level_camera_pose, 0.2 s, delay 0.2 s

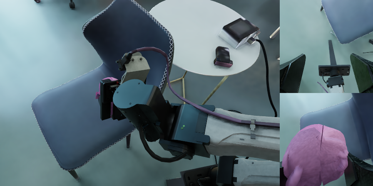R -45 414 218, -52 42 74, 85 30 43, 64. L -378 263 182, -8 89 45, 98 -1 18, 87. Camera 1162, 7 87 49, 100 -8 0
R489603304448542574585530543064 L405566296492589545598499518087

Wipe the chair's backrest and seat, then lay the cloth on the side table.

R515586310450558565587528541058
